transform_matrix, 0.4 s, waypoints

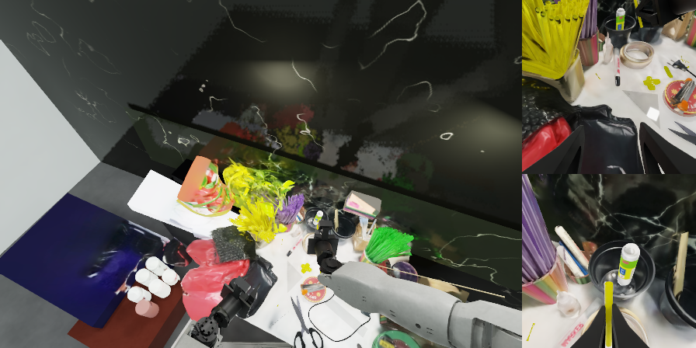R 532 -152 141, 84 -1 -54, -1 -100 0, 5. L 343 89 184, 70 -56 -44, -63 -78 -1, 43. Base. Camera 160 60 1066, 57 0 -82, 1 -100 0
right matrix: 0.537 -0.008 0.844 0.532 -0.007 -1.000 -0.005 -0.152 0.844 -0.003 -0.537 0.141; gripper: 0.005
left matrix: 0.335 -0.629 0.701 0.343 -0.280 -0.777 -0.563 0.089 0.900 -0.007 -0.437 0.184; gripper: 0.043
base: 0.000 0.000 0.000

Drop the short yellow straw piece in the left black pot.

right matrix: 0.475 -0.014 0.880 0.583 -0.005 -1.000 -0.013 -0.156 0.880 0.002 -0.475 0.137; gripper: 0.000
left matrix: 0.335 -0.629 0.701 0.343 -0.280 -0.777 -0.563 0.089 0.900 -0.007 -0.437 0.183; gripper: 0.044
